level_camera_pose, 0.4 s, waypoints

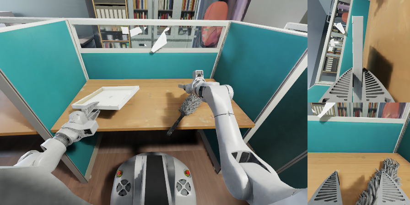R 247 436 744, 0 45 89, 100 -3 1, 119. L -295 439 516, 16 12 98, 15 98 -15, 26. Base. Camera 561, 1 62 78, 100 -2 0
R562609436500545589600497501119 L426610379516512598515598485026 B500500500

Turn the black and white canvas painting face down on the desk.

L427622380517514598499599486066
